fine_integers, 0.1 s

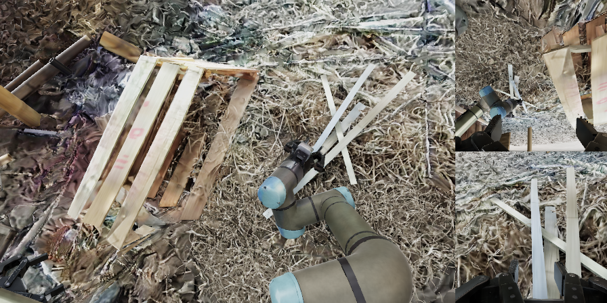R 600 3 119, 73 -35 -58, -52 -85 -14, 46. L 127 573 470, 59 -52 -62, 66 75 0, 88. Camera 156 -5 1124, 37 27 -89, 11 -96 -25
59970,307,11888,25575,-8164,13706,4629,12689,57294,47011,8045,21226,-3934,8760

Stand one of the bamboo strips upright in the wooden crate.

60570,-7,9710,25568,-8177,13719,4676,12689,57294,47011,8035,21233,-3941,8760
